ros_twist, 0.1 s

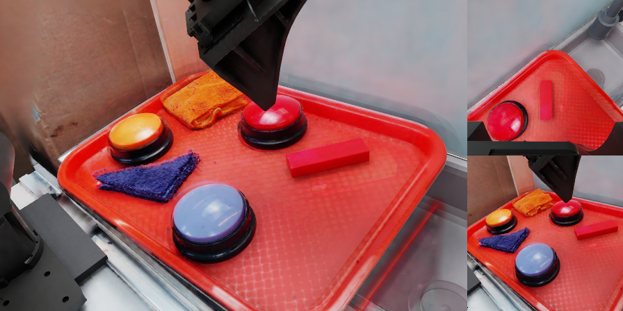R 249 -121 129, 42 -31 -85, -59 -81 0, 51. Camera 25 -375 327, 45 63 -63, 72 -68 -16

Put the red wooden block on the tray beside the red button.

twist: {linear: {x: -0.001, y: -0.004, z: 0.000}, angular: {x: 0.00, y: 0.00, z: 0.00}}
gripper: {position: 0.050}
